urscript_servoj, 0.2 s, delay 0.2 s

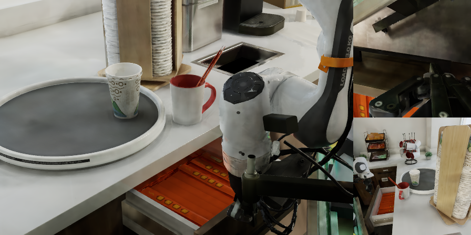R joints -83 -5 125 -166 -9 157 77, 220 175 -56, -7 -23 -97, 43 87 -24, 0. Camera 177 1014 613, 21 -86 -46, -97 -23 0
servoj([-1.4405, -0.0857, 2.1875, -2.8951, -0.1650, 2.7320, 1.3451])
rq_move(255)

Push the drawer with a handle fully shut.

servoj([-1.4410, -0.2584, 2.1542, -2.8836, -0.1423, 2.8401, 1.3252])
